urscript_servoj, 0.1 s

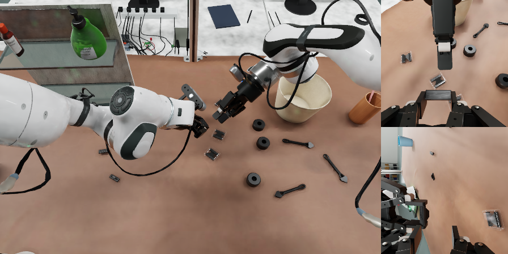R joints 10 33 15 -98 52 106 -35, 480 -91 196, -47 70 -53, 27 -46 -85, 48. L joints -32 22 -20 -124 -8 184 18, 456 -33 196, 33 -56 -76, -85 -52 2, 40. Camera 14 2 887, 53 0 -85, 2 -100 1
servoj([0.1699, 0.5752, 0.2675, -1.7150, 0.9023, 1.8570, -0.6077]) # right
rq_move(118) # right
servoj([-0.5524, 0.3911, -0.3553, -2.1686, -0.1322, 3.2152, 0.3091]) # left
rq_move(142) # left

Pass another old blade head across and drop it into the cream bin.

servoj([0.1631, 0.5849, 0.2839, -1.7131, 0.9604, 1.8897, -0.6251]) # right
servoj([-0.5836, 0.4362, -0.3199, -2.1265, -0.1140, 3.2197, 0.3188]) # left
rq_move(255) # left
